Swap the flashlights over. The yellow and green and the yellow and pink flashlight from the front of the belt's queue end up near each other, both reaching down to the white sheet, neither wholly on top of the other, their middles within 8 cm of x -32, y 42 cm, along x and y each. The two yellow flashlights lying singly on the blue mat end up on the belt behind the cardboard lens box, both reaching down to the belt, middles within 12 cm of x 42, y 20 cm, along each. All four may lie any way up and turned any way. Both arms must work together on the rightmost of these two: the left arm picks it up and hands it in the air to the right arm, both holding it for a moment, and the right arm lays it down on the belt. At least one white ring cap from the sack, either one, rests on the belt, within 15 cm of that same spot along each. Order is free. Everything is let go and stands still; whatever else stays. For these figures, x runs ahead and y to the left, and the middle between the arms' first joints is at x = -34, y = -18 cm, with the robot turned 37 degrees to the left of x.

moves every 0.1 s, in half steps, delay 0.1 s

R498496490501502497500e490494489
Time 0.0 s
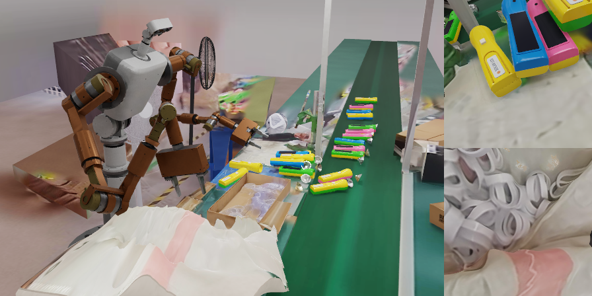C520 R478660579525596491590473465084e416656555 L558690794586539468454534418084e423676861

R492484460500508494500e461474457
R486468433503512490500e429446426
R481448418505516485500e404418405
R476428417505518483500e391394403
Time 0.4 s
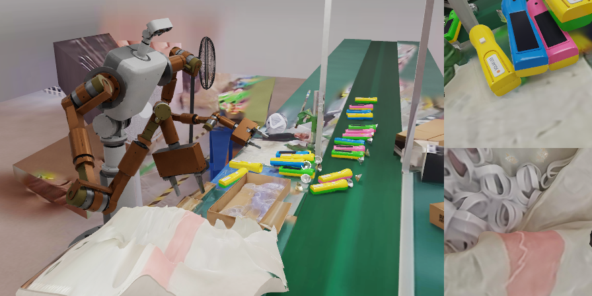C520 R477654569532594493584468457084e406647545 L558690794586539468454534418084e423676861

R475416430507516483500e393380411
R477412449507514485500e405378430
R481424466505512490500e428394449
R489450481502506495500e457428471
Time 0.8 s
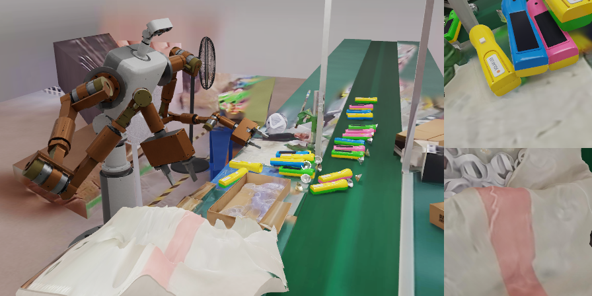C520 R473637559542591495575462446084e388628531 L558690794586539468454534418084e423676861

R495478491e481470490
R496494495
R498498494
R498498494
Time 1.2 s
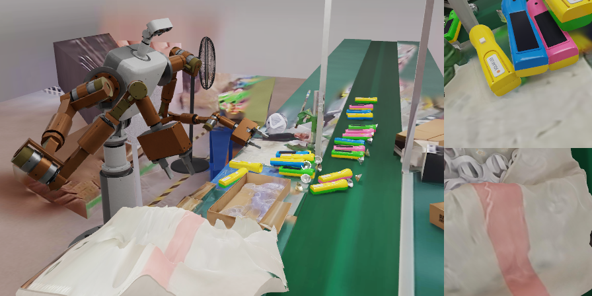C520 R472634558542590496575462445084e384621528 L558690794586539468454534418084e423676861

R498498494
R498498494
hold
R496498495500502500500e496496499
R486500490499506503500e484488497
R474500482499510504500e472474493
R464498472498516507500e459458492
R454498468498520511500e454442489
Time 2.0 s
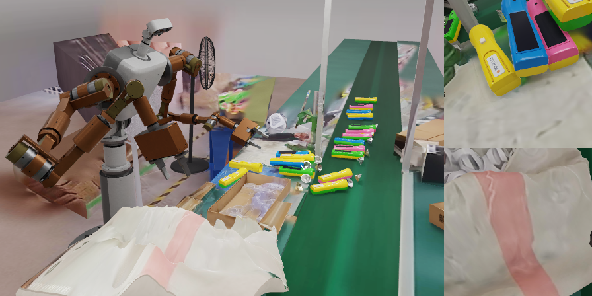C520 R467634554539592492571464440084e379615527 L558690794586539468454534418084e423676861

R452492466496520512500e451426488
R450486469495522515500e455412488
R454484474493522515500e467400491
R462478482491522516500e479390495
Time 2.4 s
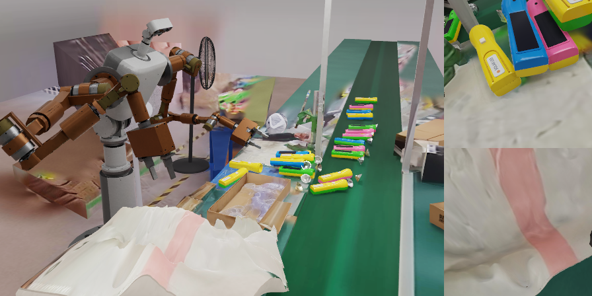C520 R458631548529594484563468429084e371598525 L558690794586539468454534418084e423676861

R471478491491520516500e497384497
R484478502489516517500e515384501
R493488515490512519500e536386504
R503496526492508518500e556398507
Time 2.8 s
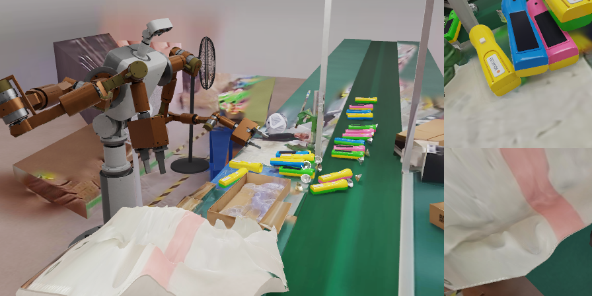C520 R453627548515596474557471423084e373576525 L558690794586539468454534418084e423676861

R513502536493506517500e570412511
R517512547495504517500e583426512
R518522555498502518500e590444514
R519528557500500517500e593460515
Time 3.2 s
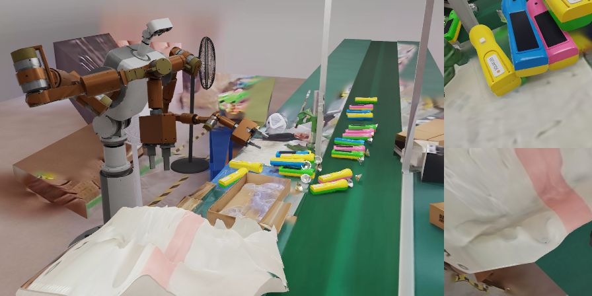C520 R457628558503596471557475422084e388560528 L558690794586539468454534418084e423676861

R516534556501498515500e586474515
R511534553502498512500e578486514
R508530546502500512500e566496512
R505524537502500510500e553500511
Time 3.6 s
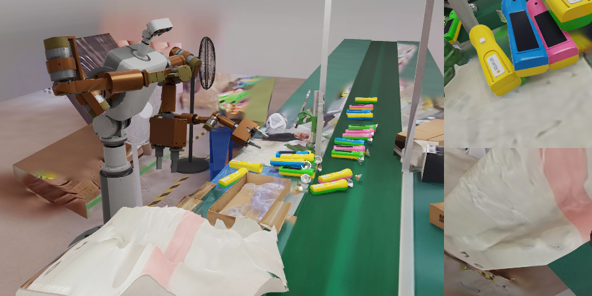C520 R459635568494596472559481422084e403556530 L558690794586539468454534418084e423676861

R501516521e530502506
R501506508e509502501
hold
hold
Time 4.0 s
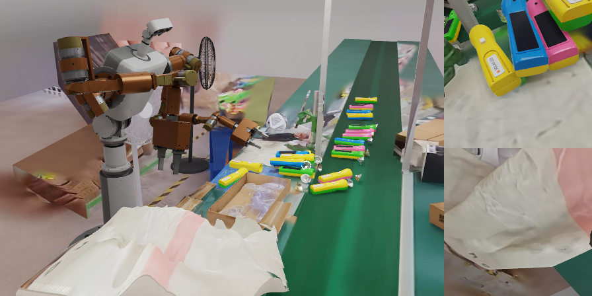C520 R460637571492596473559483421084e409556531 L558690794586539468454534418084e423675860

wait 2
R502516512 L487498492498500501500
R503532525503500501500 L475496484496500499500
R503560548505498502495 L454492468488500496500
R504580564508500504495 L438488457482500492500
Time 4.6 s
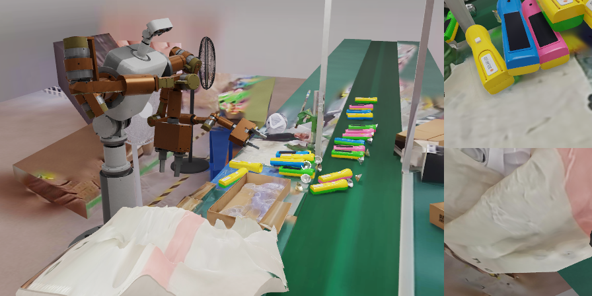C520 R461643577492596474559484421081e415556533 L553689791587536466455531417084e415674856

R504594575508500504494 L420488448475500496489e395464440
R506602581506500504500e604508541 L410486439472500499489e392452437
R505604583506498506495e611518549 L405486439473500501490
R505604583508498505500 L405486439472500504493
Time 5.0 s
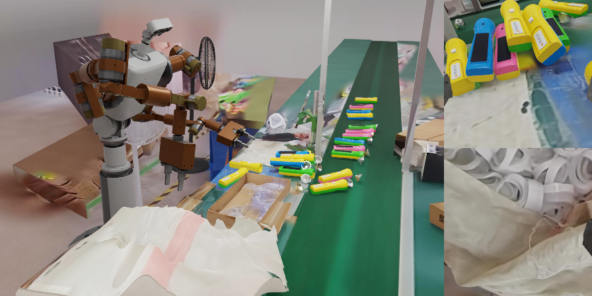C520 R462664594489597480559490420074e433559540 L535685778588526460455516412070e396666844

R502598576508498504495 L416488445478500504493
R502590571506498504500 L427492452486500503495
R503566554 L442494464494502500500
R501546538503500503500 L452496468496502499500
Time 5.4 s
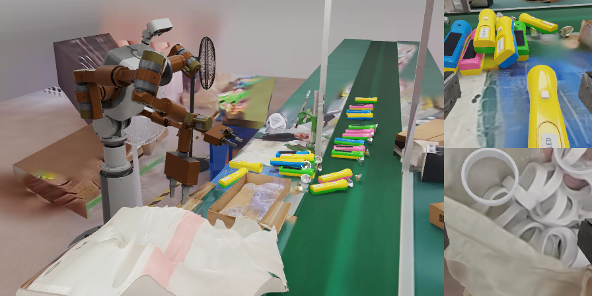C520 R463682608487598484560495420069e450567549 L521682769588523457456502410065e385657840

R500522517 L476498485e511498543
R498508505e507494508 L495500498e511504526
Re505490507
hold
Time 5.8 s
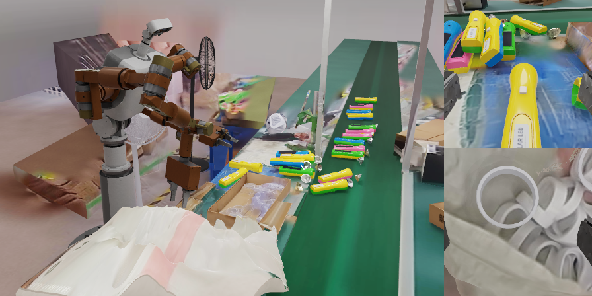C520 R463685610486598485560496420069e454570552 L518682767587522456455502411065e384656844

hold
hold
R498520501502506499500 L506518498503500508500
R496540501504514501500 L509536495505502515500
R494544500504514501500 L514554491505502526500e606558593
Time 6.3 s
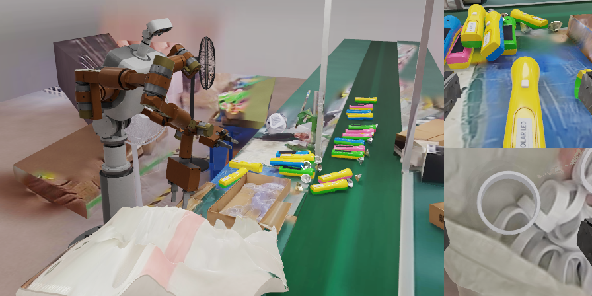C520 R463688611485598487556497417069e454571552 L519687766586528457454502411065e390659847

R496542499504512501500 L518570491513504529500e642570604
R495536498504506501500 L517562488511506524500
R494530496 L513548489509504518500
R495526498e510508509 L511546494509502518500
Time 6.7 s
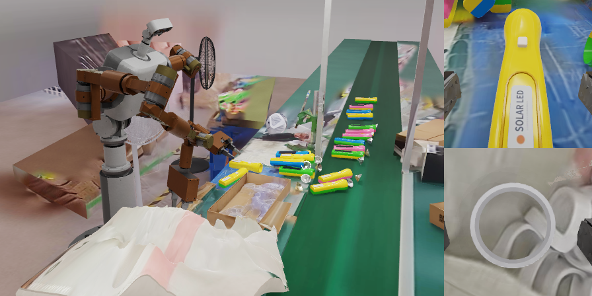C520 R462696610485598490551500414069e454576551 L522700765578547458452501412065e409669858

R495526498e512506510 L512546493508502516500
R497514499498500501470 L511542494507500514500
R500504500498500501470 L509538495507500514500e554522502
R500500500500500500488 L505520496503502508464e538514505
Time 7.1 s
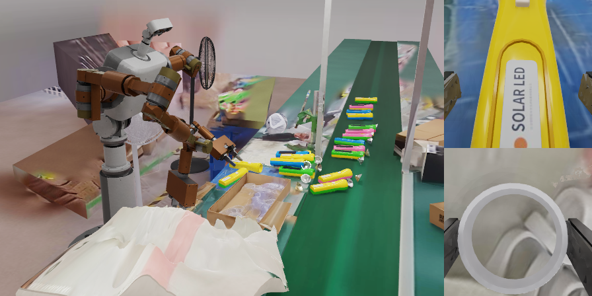C520 R461699610485598490551499414052e455577552 L523709764571558461452500412065e418674859

R500500500500500500488 L506502498500502500464
R500500500500500500488 L500500500500500500483
L500500500500500500486
L500500500500500500486
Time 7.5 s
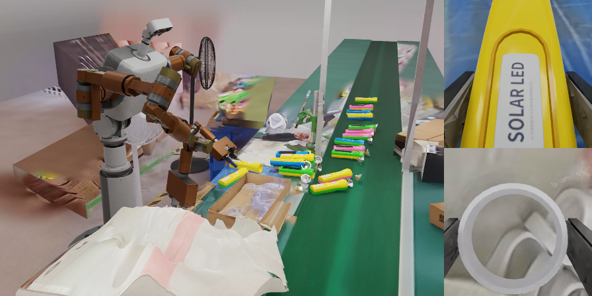C520 R461699610485598490551499414052e456576552 L524709764571559460451500413043e422675859

L500500500500500500486
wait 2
R503488503
R506474504
R518454508 L503486497499500498490
R525440510 L504472494498498494490
R536440512 L509452488493498488490
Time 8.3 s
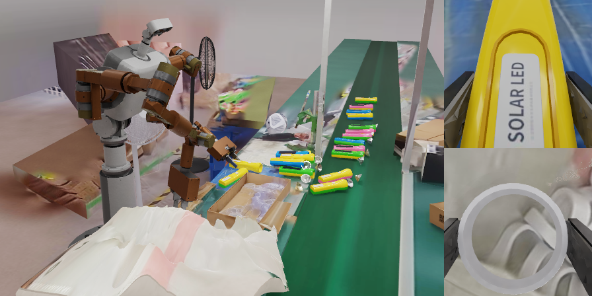C520 R464691611484598490551499414052e455573552 L525707763572558461452501412043e421675859

R540444511 L511436483492498484490
R535456509 L511430483490498478490
R524468506 L510430481486498473490e474492492
R512486504 L506448487490498478490e485492499
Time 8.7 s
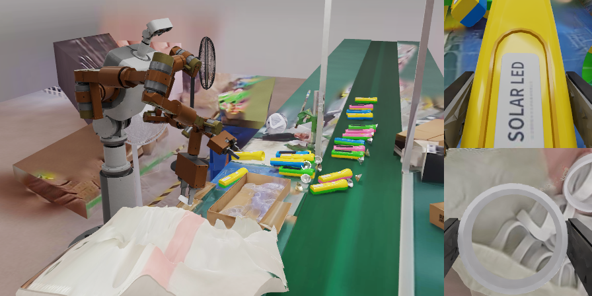C520 R471681613484598490551499414052e455568553 L527692759581541458453500412043e417674856

R504496501 L505462492494500483490
L503480497497500492490
L500496500
hold
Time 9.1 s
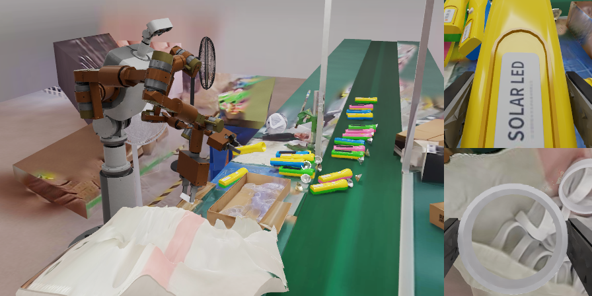C520 R471681613485598490551499414052e455567553 L528688759583535457454502411043e415674855

hold
hold
R516502496501502497490 L511498483
R534502494501504496490 L523498468501502502490
R561504486502506493490 L543496442501506502490e584546463
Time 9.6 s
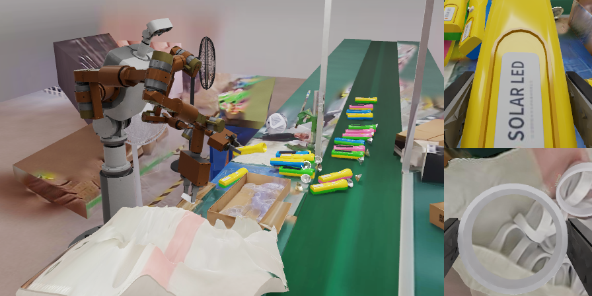C520 R475681612486599490550498413052e455567553 L530689756583536457453502412043e421677852

R583506483503508490490 L559494421501506502490e610554445
R601508478503514486490 L570490405501508504490
R613508476504518482490 L575490396502510506490
R617508477504516482490 L579488395502510506490
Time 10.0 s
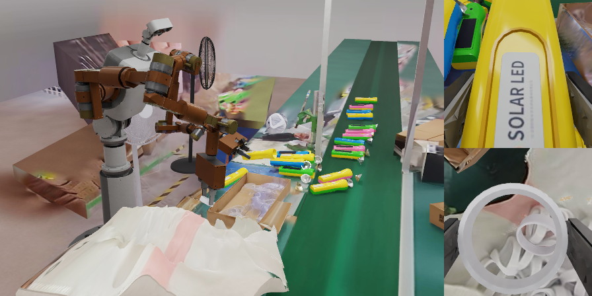C520 R496682608496600494541496409052e456569554 L543689737578540453448501415043e443686839

R615510476505516483490 L578488393502508506490
R615510476505516483490 L578488393501508504490
R615508476505516483490 L579488395501510504490
R615508477505516483490 L577488396504510505490
